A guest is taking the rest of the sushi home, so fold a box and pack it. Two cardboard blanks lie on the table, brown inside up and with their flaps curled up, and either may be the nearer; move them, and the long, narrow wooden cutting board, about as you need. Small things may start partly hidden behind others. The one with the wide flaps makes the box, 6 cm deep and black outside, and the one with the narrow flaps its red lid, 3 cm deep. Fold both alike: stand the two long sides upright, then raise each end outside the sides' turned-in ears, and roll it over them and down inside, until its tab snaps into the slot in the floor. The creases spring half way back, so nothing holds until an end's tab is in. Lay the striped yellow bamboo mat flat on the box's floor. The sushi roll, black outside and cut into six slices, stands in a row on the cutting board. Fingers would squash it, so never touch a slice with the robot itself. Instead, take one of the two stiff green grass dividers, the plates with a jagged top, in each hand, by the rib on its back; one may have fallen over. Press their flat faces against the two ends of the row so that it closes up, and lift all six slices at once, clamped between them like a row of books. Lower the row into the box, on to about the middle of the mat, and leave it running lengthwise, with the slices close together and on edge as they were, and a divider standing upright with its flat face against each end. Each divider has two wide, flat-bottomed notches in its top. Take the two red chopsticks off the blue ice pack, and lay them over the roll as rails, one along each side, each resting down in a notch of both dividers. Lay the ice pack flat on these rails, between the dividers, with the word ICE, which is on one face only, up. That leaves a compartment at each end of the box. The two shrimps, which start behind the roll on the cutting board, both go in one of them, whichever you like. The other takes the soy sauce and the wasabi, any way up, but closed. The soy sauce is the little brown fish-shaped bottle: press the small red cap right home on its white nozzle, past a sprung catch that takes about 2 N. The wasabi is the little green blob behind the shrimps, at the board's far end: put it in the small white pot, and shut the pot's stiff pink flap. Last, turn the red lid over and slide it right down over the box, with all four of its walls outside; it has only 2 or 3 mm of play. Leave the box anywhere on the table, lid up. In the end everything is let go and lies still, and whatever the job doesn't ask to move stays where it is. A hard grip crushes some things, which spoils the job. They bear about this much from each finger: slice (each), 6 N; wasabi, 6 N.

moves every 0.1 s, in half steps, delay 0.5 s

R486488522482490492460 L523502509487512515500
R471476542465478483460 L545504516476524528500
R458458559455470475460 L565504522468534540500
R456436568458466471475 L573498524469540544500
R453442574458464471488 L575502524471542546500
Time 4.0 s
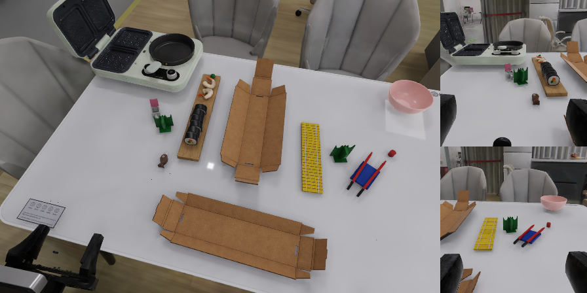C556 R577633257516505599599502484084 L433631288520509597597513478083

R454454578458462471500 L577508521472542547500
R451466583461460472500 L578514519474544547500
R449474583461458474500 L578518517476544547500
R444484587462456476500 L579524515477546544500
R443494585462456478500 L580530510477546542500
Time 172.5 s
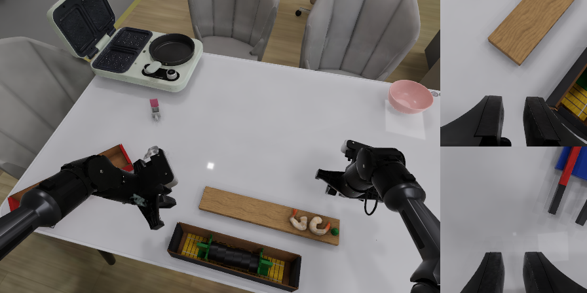C556 R579666320505599516590503456013 L472650310546588515532500405014

R529458520514506489500
R524456517514502489500
R522456515514500489500
R522456515514498489500
R522456515513498487500
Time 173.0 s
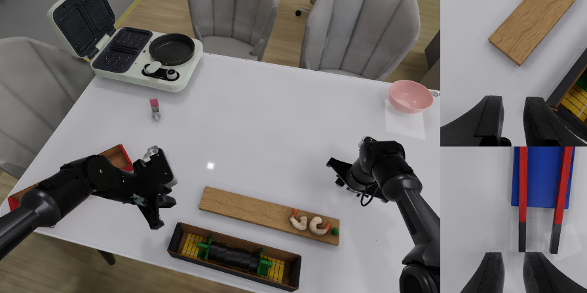C556 R586669325513598516574501433013 L472649310546587516532500405014

R522456515513498487500
R516458515512498491500
R509466512511498493500
R504480509507498496500
R501492506
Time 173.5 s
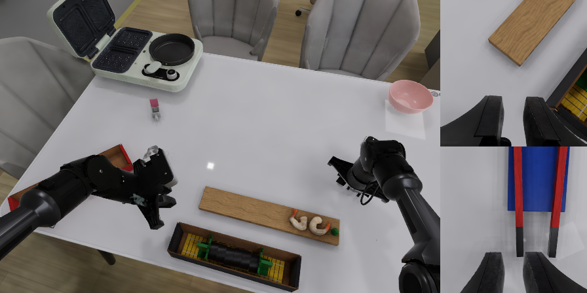C556 R587669325514598516573501431013 L472649311546587516532500405014

hold
hold
hold
R509514510495500505500
R516522517492500508500
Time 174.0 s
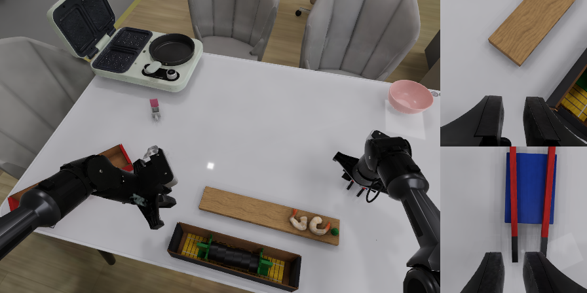C556 R590664327519596521573501432013 L472649311546587516532500405014

R520530518488500509500
R519534510486500509500
R509532504488500509500
R504528499491500506500
R499526496493500506500
R499524496493500506500
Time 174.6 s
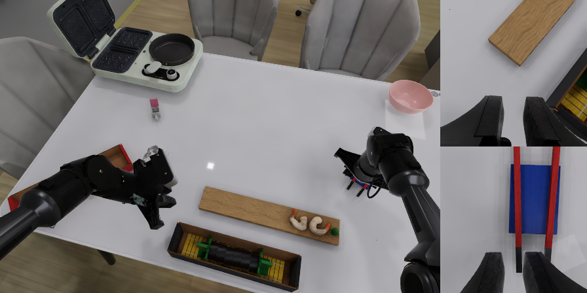C556 R591665330517596521573502432013 L472649311546587516532500405014

R500524498495500505500
R500522498495500505500
R499518496495500505500
R499512496497498505500
R499506496
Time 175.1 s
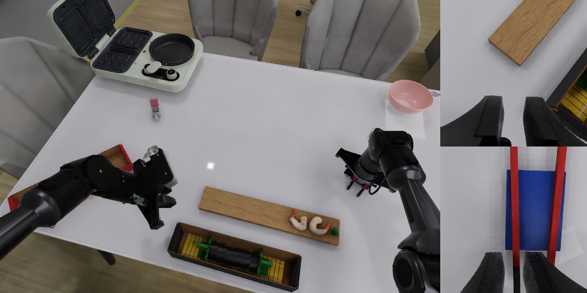C556 R593670332514598517573501432013 L472649311546587516532500405014

R499504496
R497504497
R497504497
R497504497
R499504496
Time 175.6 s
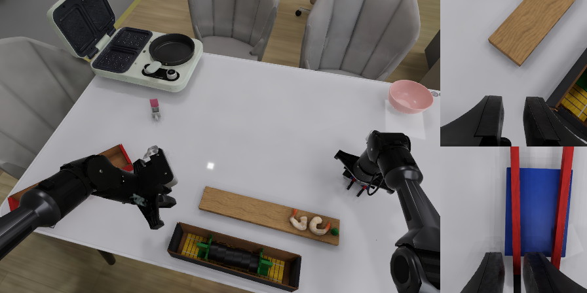C556 R594672332513598515573501432013 L472649311546587516532500405014

R499504496
R500504498
R500504498
hold
hold
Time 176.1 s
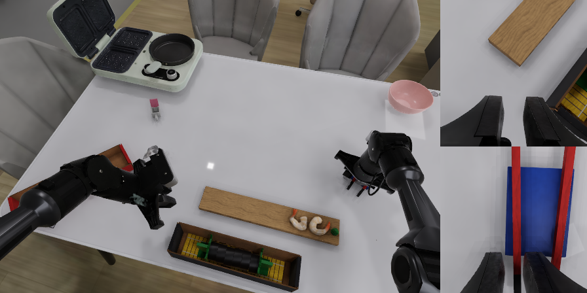C556 R593673332512598515573502432013 L472649311546587516532500405014

R500498498498500500495
R500498500498500500495
R500498500500502500495
R500498500500502500495
R500498500500500500495
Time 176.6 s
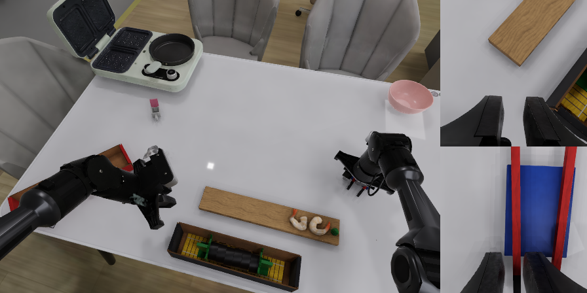C556 R593673331512598515573501432013 L472649311546587516532500405014

R500500500500500500495
hold
R500500500500500500506
hold
hold
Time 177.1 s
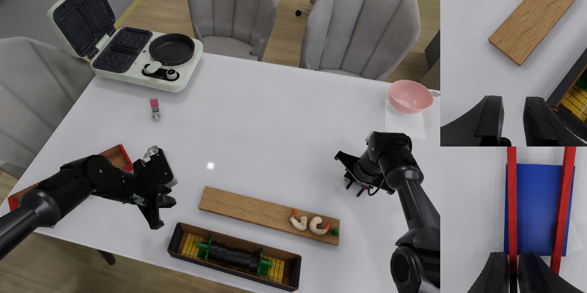C556 R593673331511598514573501432005 L472649311546587516532500405014

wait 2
R486462483508498492500
R470424466515494486500
R450418450517472486500
R430430446516448490500
R427460441509432494500
R425480439503426495500
R425490441502426498500
R423492442502426498500
R419492443502426500500
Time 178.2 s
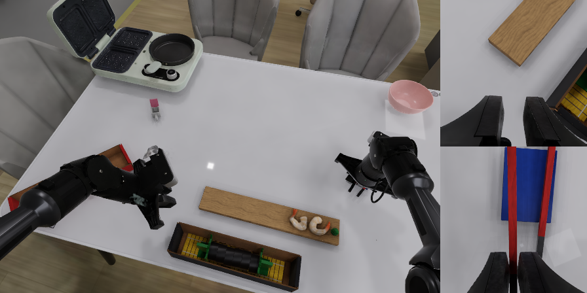C556 R589663325515597520578501437005 L472649311546587516532500405014

R419494441502426500500
R417496441502426500500
R416498439500426500500
R412502440498428500500
R410508437494428501500
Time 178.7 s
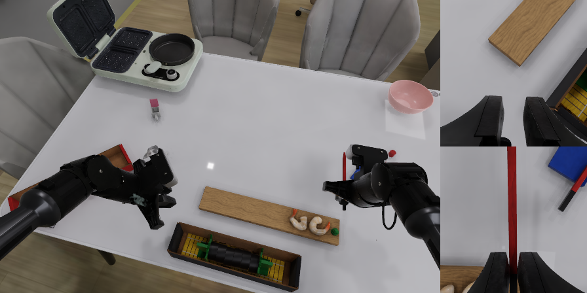C556 R578656312505596527598501481005 L472649311546587516532500405014

R402516432490428502500
R398520431486428501500
R389526429482430502500
R385532428478430503500
R387536429478434501500
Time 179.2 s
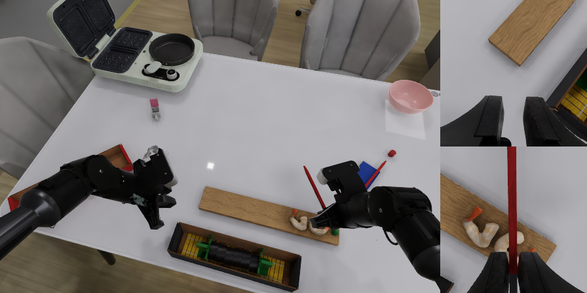C556 R564652301492596528595499531005 L472649311546587516532500405014

R390538431476436501500
R402538438475444499500
R411534444478450501500
R426530453480460501500
R435528457482468500500
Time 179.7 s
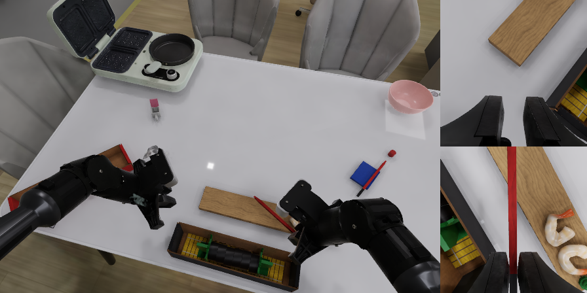C556 R545651291481597516569502573005 L472649311546587516532500405014

R451526466484476500500
R462526470484482500500
R474532477480490503500
R481540480476494503500
R486542483474496504500
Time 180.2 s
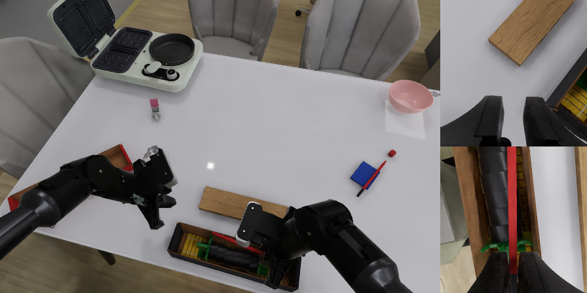C556 R528654284479598501539507592005 L472649311546587516532500405014

R488540484476498503500
R490532484480500503500
R490526484484500502500
R490522484486500501500
R490520484486500501500
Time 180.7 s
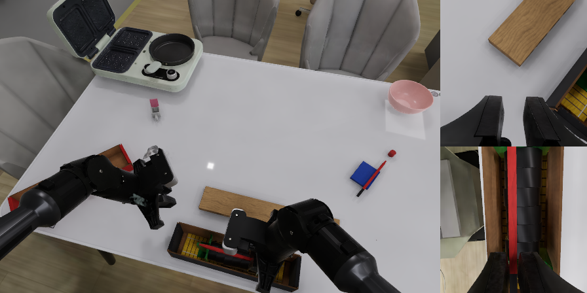C556 R523656282479598495530512595005 L472649311546587516532500405014

R490520484486500503500
R492520483486500501500
R494516485488498501500
R497510488492498500500
R498504492
R499504494
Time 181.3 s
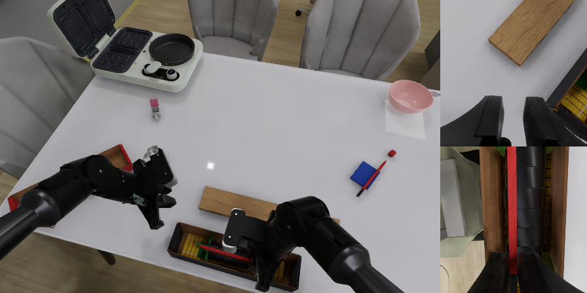C556 R523658281479597491530515594005 L472649311546587516532500405014

R499504494
R499504496
R499504496
R501504496
R502504498
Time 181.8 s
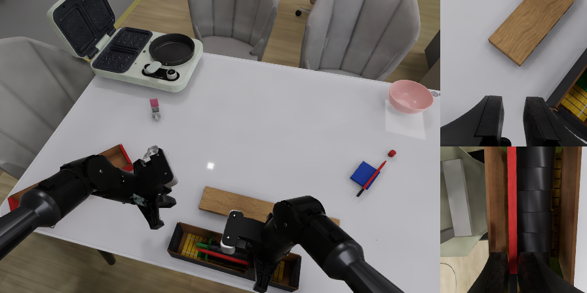C556 R522660280478597487529520594005 L472649311546587516532500405014

hold
hold
hold
hold
hold
hold
R502502498500500500514
R500502498500500500509
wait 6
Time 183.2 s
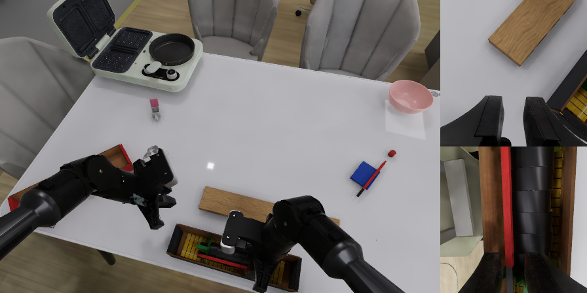C556 R522661280478596486529521593015 L472649311546587516532500405014

hold
R517470521514500509500
R532438540529500518500
R564438565527502518500
R587446585524504513500
R593464592513522505500
R591472592508538498500
R576484581501554494500
R566490571497562488500
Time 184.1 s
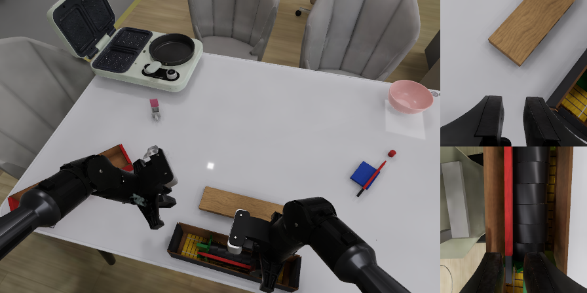C556 R525658282474596490528517594014 L472649311546587516532500405013

R562492564497566488500
R562490564499568488500
R564488565504570489500
R567488567506570488500
R569488568508570488500
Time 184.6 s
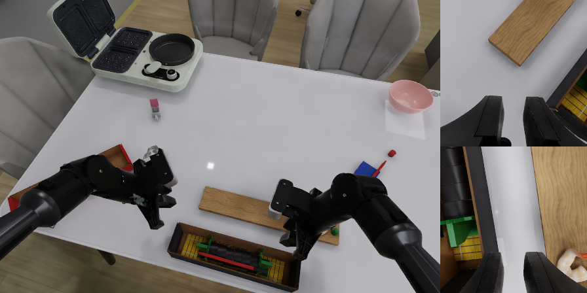C556 R543656296473596500546513588014 L472649311546587516532500405013

R571486570509570488500
R573484569511568487500
R577482569514568489500
R579482568518570488500
R581480568520570487500
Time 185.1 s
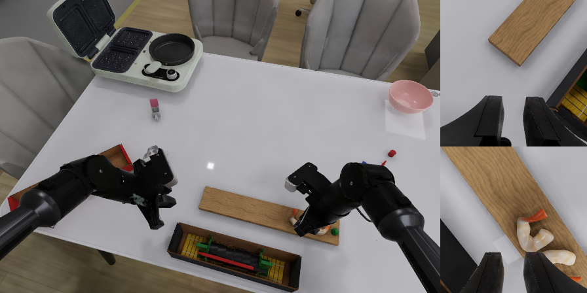C556 R555659301483598502581513557014 L472649311546587516532500405013

R583478565520570487500
R587476566522568487500
R590476563524568486500
R590474563526568486500
R592472563528568487500
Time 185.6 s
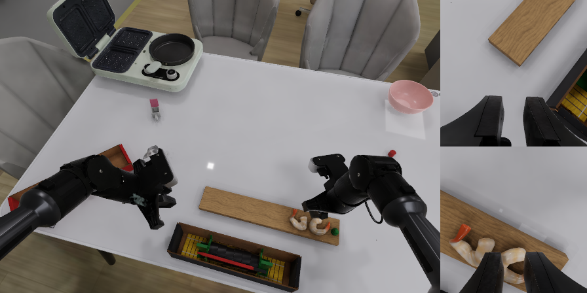C556 R566662307493600506599506514014 L472649311546587516532500405013

R594470563530568487500
R591466559530562487500
R587462558530556487500
R578460552530546487500
R569456550528538487500
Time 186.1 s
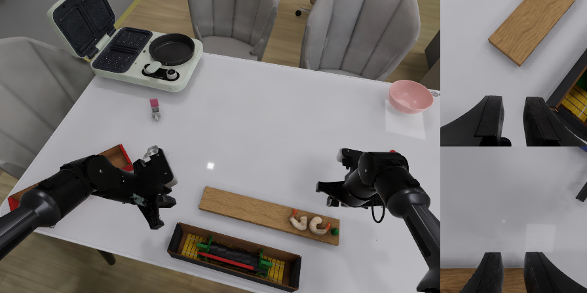C556 R578666312504600509595499468014 L472649311546587516532500405013

R557452544526526488500
R546450541524518488500
R537448537522510489500
R533446536520504489500
R530446534520502489500
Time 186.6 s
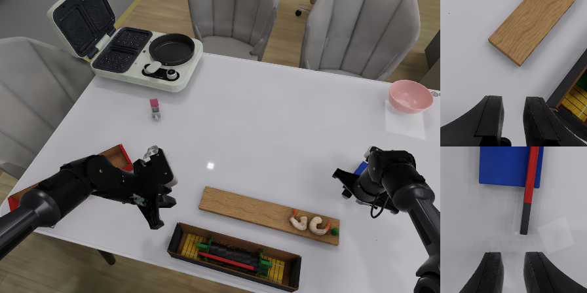C556 R589669317513598511574498433014 L472649311546587516532500405013

R528444535520500487500
R528446533520500487500
R526446533518500488500
R521452528517500492500
R514462517513500495500
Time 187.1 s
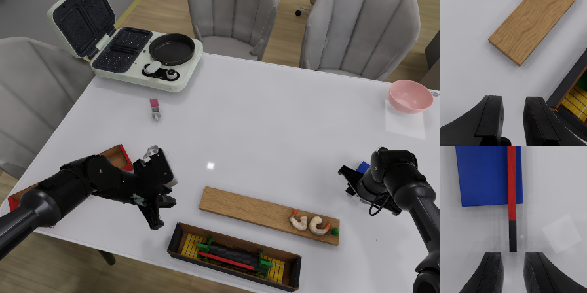C556 R592671318515598512567499426014 L472649311546587516532500405013

R508476508507500496500
R505490503
hold
hold
hold
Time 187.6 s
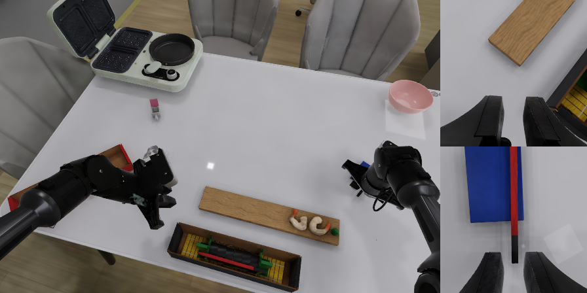C556 R595666321519597518567500426014 L472649311546587516532500405013

R506514509497500505500
R513524513494500508500
R515534513490500510500
R512540506486500509500
R507534503488500509500
R502524500492500508500
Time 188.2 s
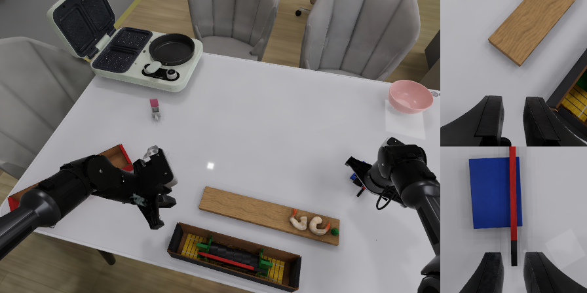C556 R596664322520596520567501426014 L472649311546587516532500405013

R498522498493498506500
R497522497493498506500
R495526497493500506500
R495526495493500506500
R495524495493500506500
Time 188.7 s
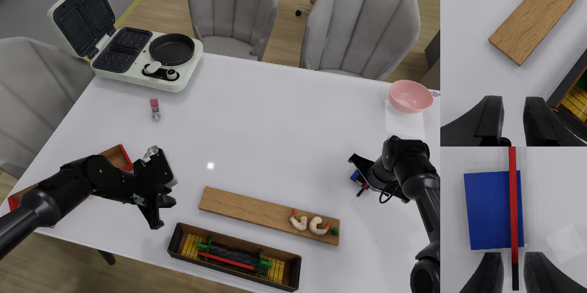C556 R599668326517597517566501425014 L472649311546587516532500405013

R495518495495500505500
R495512495495500505500
R494508493
R494508493
R494508493
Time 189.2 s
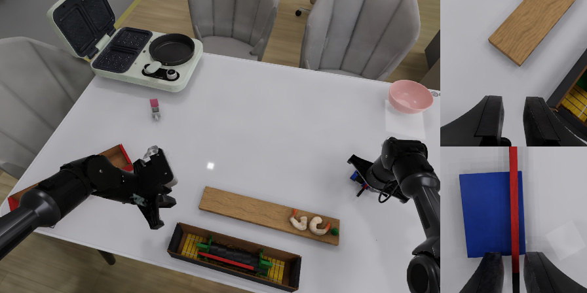C556 R600671326515598515567501426014 L472649311546587516532500405013

R494508493
R497506495
R497504497
hold
hold
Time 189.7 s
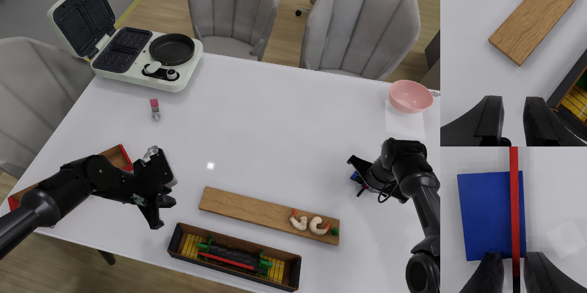C556 R600672326514598514567501425014 L472649311546587516532500405013

hold
R500500500500500500495
R500500500500500500495
R500500500500500500495
R500500500500500500495
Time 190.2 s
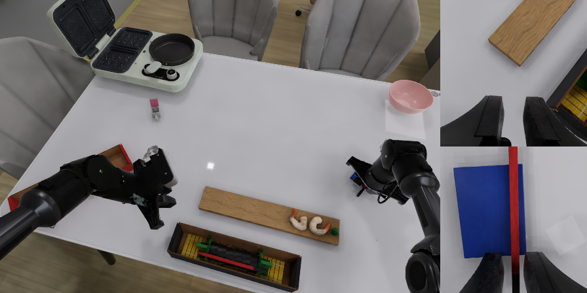C556 R599673326513598513567501425014 L472649311546587516532500405013

R500500500500500500495
R500500500500500500495
R500500500500500500495
hold
R500500500500500500506
hold
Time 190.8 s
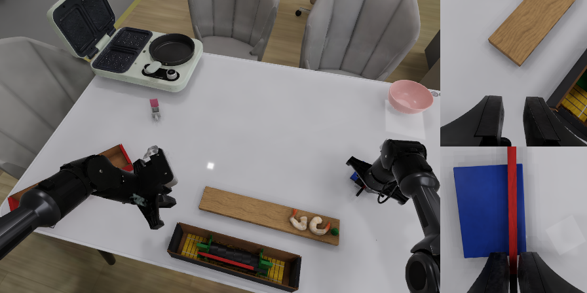C556 R599673326513598513567501425005 L472649311546587516532500405013

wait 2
R482462484508496492500
R466424467515490486500
R442418454517468486500
R424430454516448488500
R417460451508432492500
R417482449503426493500
R417490451502426498500
R415492452502426498500
R414492454502426500500
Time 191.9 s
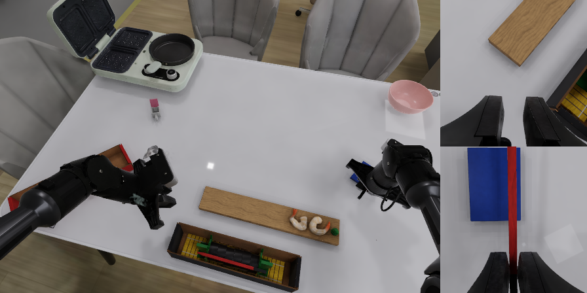C556 R594663320516597519573502432005 L472649311546587516532500405013

R413492452502426500500
R411494453502426500500
R411496451500426500500
R409500451500426500500
R404504450500426498500
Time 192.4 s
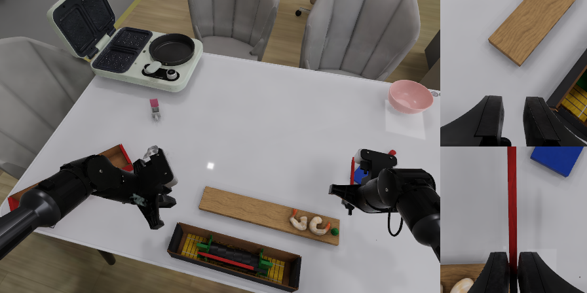C556 R581657309507596527597500475005 L472649311546587516532500405013

R400512449499428494500
R398516447498430492500
R394522448499430488500
R390526449501432485500
R393532453502434483500
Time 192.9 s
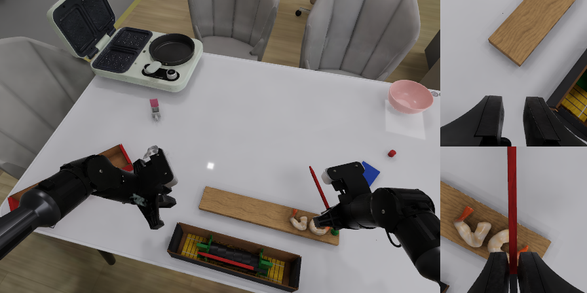C556 R566652301493596528596499527005 L472649311546587516532500405013

R396532460506436482500
R408532466506442482500
R417532470505448485500
R433532474503460485500
R444534478501466487500
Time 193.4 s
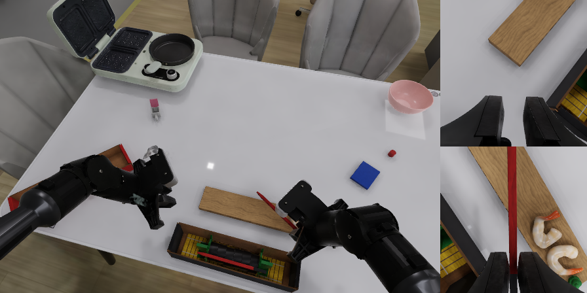C556 R546652294487596525571491570005 L472649311546587516532500405013

R458532487500476490500
R470530493499484494500
R479534497497490497500
R484538500498494498500
R488542501
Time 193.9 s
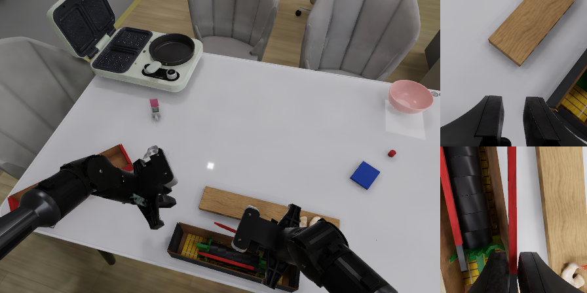C556 R529652289488596526539481590005 L472649311546587516532500405013

R491546498
R493542495
R495536495
R495530495
R495530495
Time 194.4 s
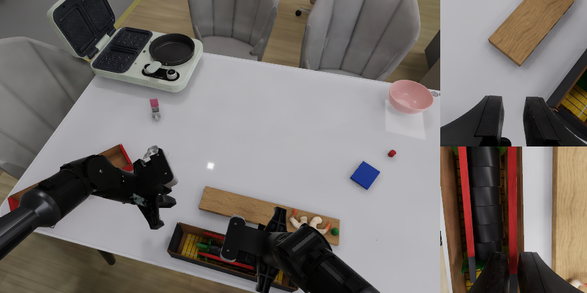C556 R525654288488596526531479593005 L472649311546587516532500405013

R495530495
R495528495
R495524495
R495514497
R498506498
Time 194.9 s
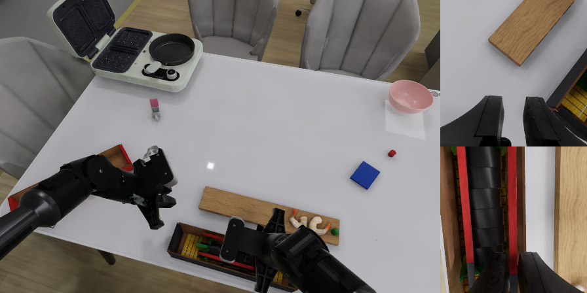C556 R525656288487596526531479593005 L472649311546587516532500405013

R500506498
R500506498
R500506498
R500506498
R500506500
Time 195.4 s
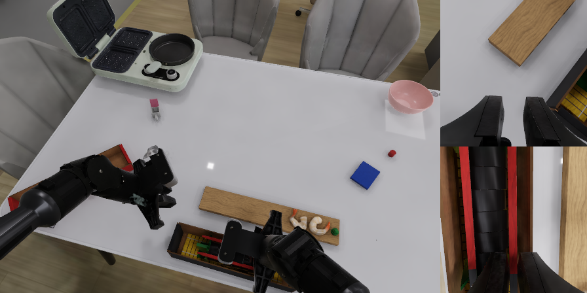C556 R524659288488596525529479593005 L472649311546587516532500405013

R500504500
R500504498
R500504498
R500504500
R500504500
hold
hold
R500504498500500498514
R500504500500502498509
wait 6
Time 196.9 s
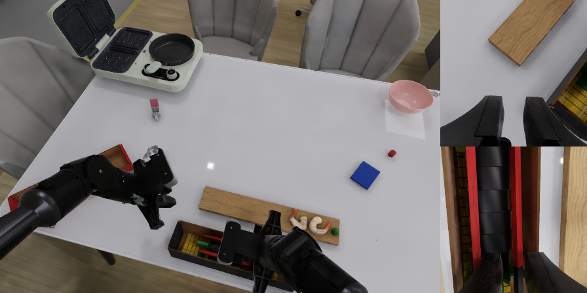C556 R524659288489596525529479593015 L472649311546587516532500405013

hold
R514470515512500509500
R528440533527500518500
R562438558526500517500
R590442578522502514500
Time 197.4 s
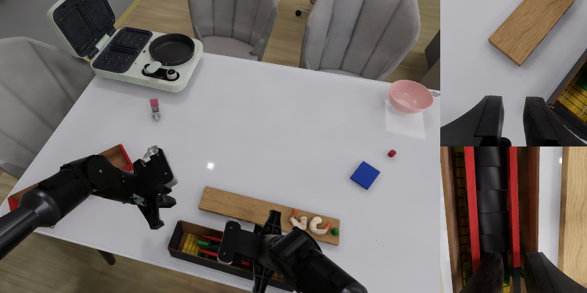C556 R524659288489596526529478593014 L472649311546587516532500405013

R596456587513520511500
R588460591509534512500
R571466584504552516500
R560474573498558517500
R553476562496564517500
R555478559497564515500
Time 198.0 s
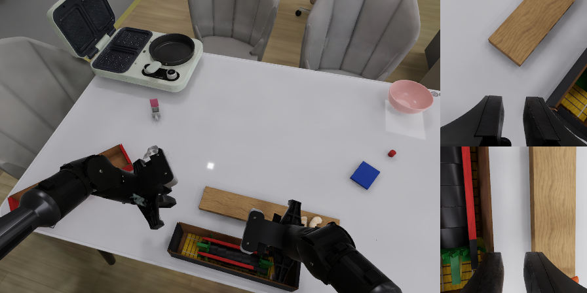C556 R535656296483593533531473591014 L472649311546587516532500405013

R560476558499566513500
R564476557499566513500
R566474557501566512500
R568472554503566512500
R572472553505566511500
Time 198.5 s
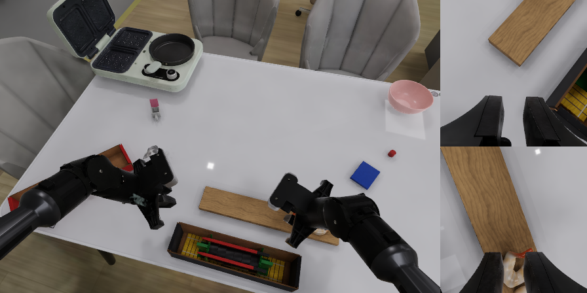C556 R549657308488593534563480575014 L472649311546587516532500405013

R573472551506566509500
R577470548508566508500
R578468546508566508500
R582466543510568508500
R584466542512568506500
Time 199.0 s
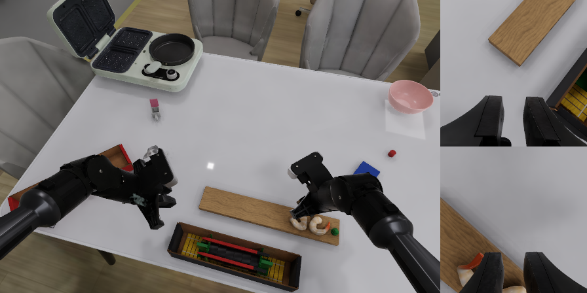C556 R560661316497595531590489541014 L472649311546587516532500405013

R585466540513568505500
R587464538513566505500
R590462535515566503500
R592460532517566502500
R586456527516560500500
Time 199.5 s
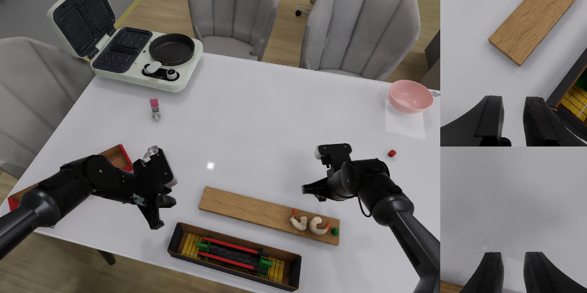C556 R573665321507596528600494497014 L472649311546587516532500405013

R581454524516556500500
R570448521516546498500
R562446519516538496500
R549442516513526495500
R540438513513518495500
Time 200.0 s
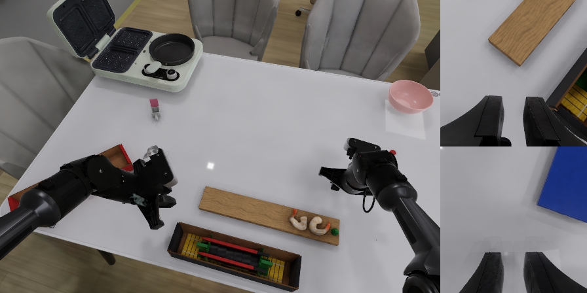C556 R585670326515596524588498453014 L472649311546587516532500405013

R531436509513510493500
R527434508513506493500
R523432509513504493500
R522432507513504493500
R522434507511504493500
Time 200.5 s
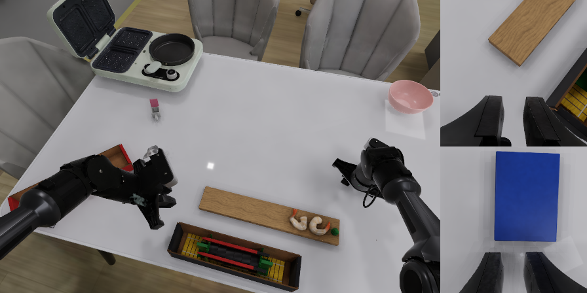C556 R593674328520596521572500431014 L472649311546587516532500405013

R521434510511502493500
R518440508511502493500
R512452506509500496500
R507474503
R502492502
